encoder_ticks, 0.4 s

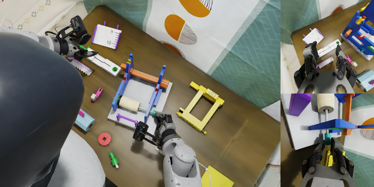R joints -82 -45 55 -104 -126 -25 -2, 392 -111 49, 54 62 -57, 67 11 74, 18. L joints -1 -18 34 -111 10 12 5, 452 251 151, 71 -41 -58, -50 -86 -1, 57. Camera 113 -203 1105, 28 19 -94, 55 -83 0
1113,1531,2675,869,618,1762,2023,18,2037,1842,2438,790,2164,2180,2101,57

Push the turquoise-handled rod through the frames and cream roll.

1114,1518,2667,864,613,1759,2037,0,2037,1842,2438,790,2164,2180,2101,57
